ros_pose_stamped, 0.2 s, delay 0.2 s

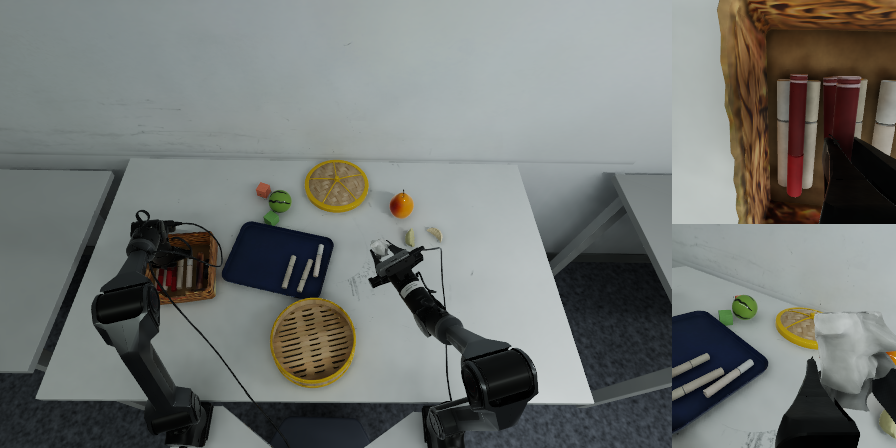R 377 -156 182, 87 43 -23, 47 -87 16, 43. L 388 431 55, 10 14 -98, 15 -98 -12, 13. Camera -103 -31 1045, 54 -1 -84, 1 -100 2
right_pose: {position: {x: 0.3770, y: -0.1560, z: 0.1817}, orientation: {x: -0.746, y: -0.239, z: -0.614, w: 0.091}}
right_gripper: {position: 0.0427}
left_pose: {position: {x: 0.3885, y: 0.4305, z: 0.0551}, orientation: {x: -0.994, y: -0.072, z: -0.057, w: 0.066}}
left_gripper: {position: 0.0129}

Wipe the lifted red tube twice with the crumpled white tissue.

right_gripper: {position: 0.0381}
left_pose: {position: {x: 0.3874, y: 0.4345, z: 0.0406}, orientation: {x: -0.993, y: -0.071, z: -0.058, w: 0.069}}
left_gripper: {position: 0.0000}
